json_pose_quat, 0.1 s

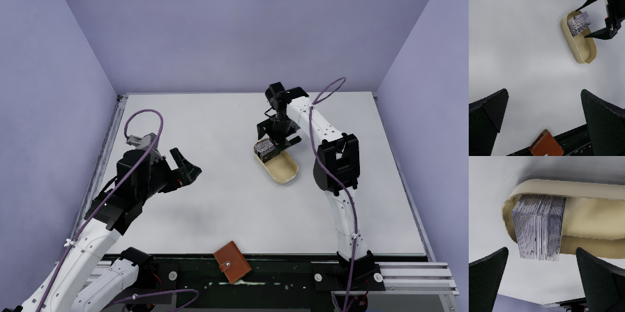R 440 -89 69, 10 6 -99, -84 -54 -11, 81. L 246 171 210, 77 -39 -50, -4 -82 57, 86. Camera -124 9 885, 53 3 -84, 1 -100 -2
{"right": {"position": [0.440, -0.089, 0.069], "rotation": [0.050, -0.877, 0.478, -0.027], "gripper": 0.081}, "left": {"position": [0.246, 0.171, 0.210], "rotation": [0.280, 0.859, 0.110, 0.415], "gripper": 0.086}}

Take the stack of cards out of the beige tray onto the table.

{"right": {"position": [0.442, -0.089, 0.054], "rotation": [0.052, -0.875, 0.480, -0.026], "gripper": 0.080}}
